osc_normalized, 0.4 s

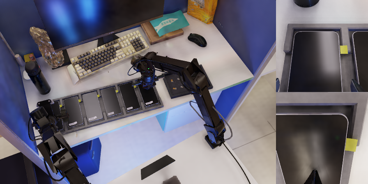R 395 -164 28, 1 0 -100, -21 -98 0, 0. L 479 328 44, 70 -15 -69, -21 -98 0, 86. Camera -226 225 1209, 45 -24 -86, -48 -88 -1

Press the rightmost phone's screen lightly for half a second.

[-0.001, -0.006, 0.078, 0.001, -0.005, 0.003, 1.00, 0.000, 0.000, 0.000, 0.000, 0.000, 0.000, -0.96]
